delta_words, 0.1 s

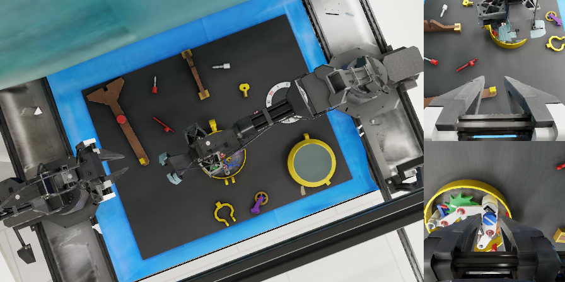R -27 1284 71, -1 100 2, -52 -2 86, 18. L -231 1114 31, 72 63 27, 36 -1 -93, 25. Camera 1361, 0 100 8, 100 0 0

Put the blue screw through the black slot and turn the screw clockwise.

R right 2 down 7 away 1 tipaway 1 tipright 1 close 18 L right 0 tipaway 0 open 1
